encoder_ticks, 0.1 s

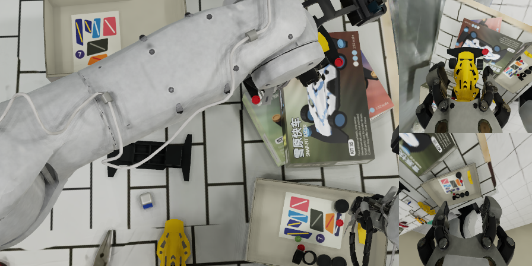R joints 54 -55 -74 -138 109 36 -19, 254 -233 165, 10 -5 -99, -45 -89 0, 77. L joints 2 -93 1 -61 16 -2 -59, 501 -134 202, 28 -32 -91, -91 -40 -13, 82. Camera 213 25 940, 22 -1 -97, -4 -100 0
2667,1422,1210,482,3288,2455,1833,77,2067,995,2056,1356,2235,2022,1378,82

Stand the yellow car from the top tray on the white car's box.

2673,1433,1196,489,3286,2458,1850,78,2076,938,2055,1393,2233,2067,1369,42
